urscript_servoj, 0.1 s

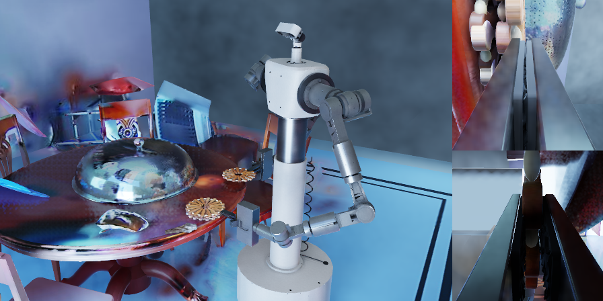R joints 46 -94 -89 -76 142 63 -73, 134 -186 25, 87 49 0, 0 -1 -100, 6. L joints -80 -63 119 -90 -135 41 33, 417 200 28, 44 -90 0, 0 -1 100, 0. Camera 948 1676 882, -32 -88 -34, -94 34 0
servoj([0.8038, -1.6418, -1.5504, -1.3197, 2.4825, 1.0970, -1.2806]) # right
rq_move(239) # right
servoj([-1.4034, -1.0970, 2.0733, -1.5709, -2.3638, 0.7225, 0.5783]) # left
rq_move(255) # left

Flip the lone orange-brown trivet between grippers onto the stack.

servoj([0.7849, -1.6402, -1.5535, -1.3576, 2.4766, 1.0802, -1.2624]) # right
rq_move(255) # right
servoj([-1.4000, -1.0830, 2.0763, -1.5895, -2.3674, 0.7128, 0.5641]) # left
